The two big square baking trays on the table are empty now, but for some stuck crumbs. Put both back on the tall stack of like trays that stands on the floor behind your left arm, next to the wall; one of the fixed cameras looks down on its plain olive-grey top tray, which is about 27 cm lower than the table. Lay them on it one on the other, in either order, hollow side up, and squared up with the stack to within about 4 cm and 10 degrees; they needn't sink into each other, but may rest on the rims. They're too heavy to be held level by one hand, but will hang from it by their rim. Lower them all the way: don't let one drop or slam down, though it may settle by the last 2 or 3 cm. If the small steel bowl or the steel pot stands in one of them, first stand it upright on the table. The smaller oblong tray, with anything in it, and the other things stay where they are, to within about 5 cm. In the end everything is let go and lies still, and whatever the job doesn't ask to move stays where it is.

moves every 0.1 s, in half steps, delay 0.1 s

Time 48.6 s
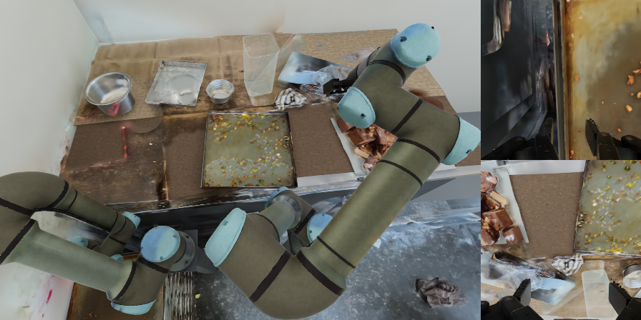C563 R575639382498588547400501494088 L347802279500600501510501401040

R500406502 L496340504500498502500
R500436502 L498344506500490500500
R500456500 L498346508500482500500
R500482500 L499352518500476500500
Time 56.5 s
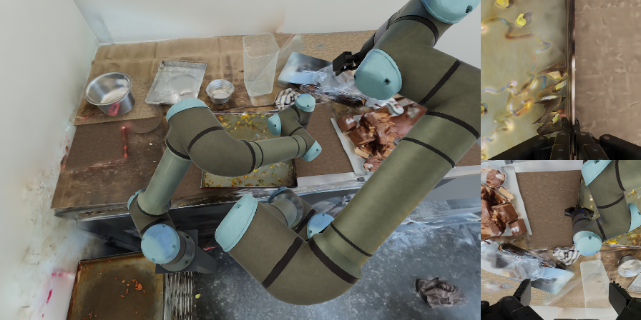C563 R575622382498588547400501494088 L558754401501600499600499502005

L484370501502500466496
L478358501502500464496
L468350502502500462496
L462350502502500462496
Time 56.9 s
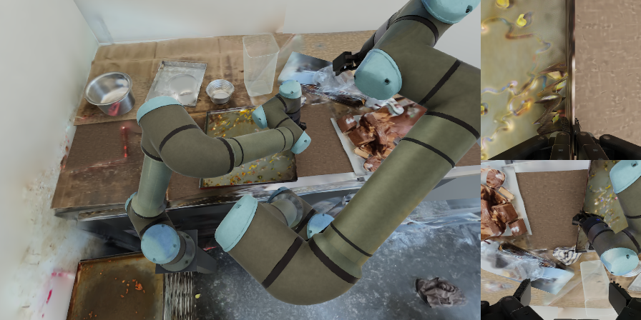C563 R575622382498588547400501494088 L555731401522597500597478502005

L452356501502500462496
L446358499502500462496
L436362500502500462496
L432364500502500462496
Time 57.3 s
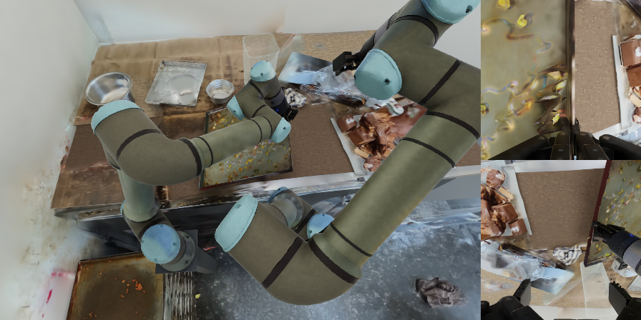C563 R575622382498588547400501494088 L546706401545589500589455502004

L420370501502500462497
L414374499502500460497
L404382498502500460497
L402386498502500460497
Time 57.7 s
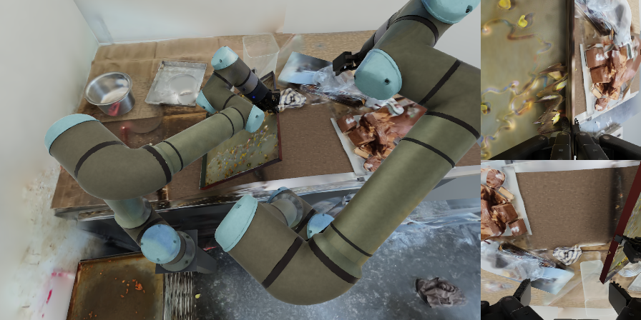C563 R575622382498588547400501494088 L531684400565576500576435502004

L392396499502500460497
L386402499501500458497
L380414497503500458497
L382424497504500460497
